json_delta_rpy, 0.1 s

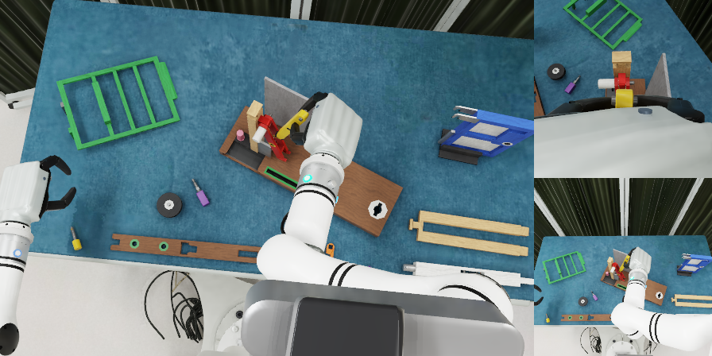R 475 -8 325, 27 61 -75, 91 -41 0, 11, tips -9 84 130, -7 121 136, -15 90 84, -33 89 79, -52 94 76. L 354 402 200, 35 -45 -82, 92 32 22, 23, tips -7 70 135, -5 117 141, 6 84 87, 23 85 82, 42 91 79. Camera 202 15 1118, 21 2 -98, 10 -99 0

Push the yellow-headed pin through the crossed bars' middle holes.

{"right": {"grip": 0.00}, "left": {"position": {"x": 0.8, "y": 2.2, "z": -0.8}, "rotation": {"roll": -0.3, "pitch": 0.3, "yaw": 0.4}, "grip": 0.29}}
